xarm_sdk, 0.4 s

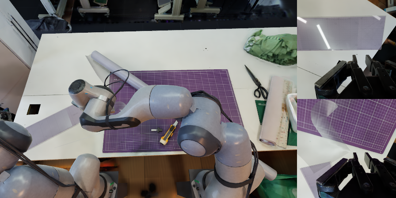R 336 288 165, -2 -2 -100, -95 -30 3, 24. L 325 783 194, 0 0 -100, -49 87 0, 27. Camera 8 32 1056, 45 -1 -89, -3 -100 0
right.set_servo_cartesian([336.0, 288.1, 165.4, 178.3, -0.8, -72.4])
right.set_gripper_position(227)
left.set_servo_cartesian([324.6, 782.5, 194.3, -179.7, 0.0, -150.7])
left.set_gripper_position(258)

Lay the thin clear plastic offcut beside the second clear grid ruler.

right.set_servo_cartesian([337.2, 291.9, 163.4, 178.3, -0.5, -72.5])
right.set_gripper_position(233)
left.set_servo_cartesian([324.7, 782.5, 194.5, -179.7, 0.1, -150.6])
left.set_gripper_position(256)
